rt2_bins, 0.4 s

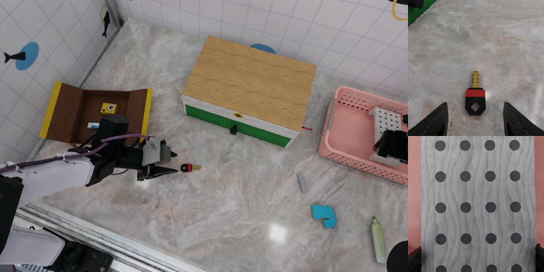R 535 -386 86, 26 3 -97, 2 -100 -3, 74. L 307 156 62, 34 -79 -51, -92 -40 1, 42. Camera 144 0 753, 36 14 -92, 35 -94 0

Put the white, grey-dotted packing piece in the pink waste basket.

0 128 128 128 128 128 128 82 128 128 128 128 128 128 141
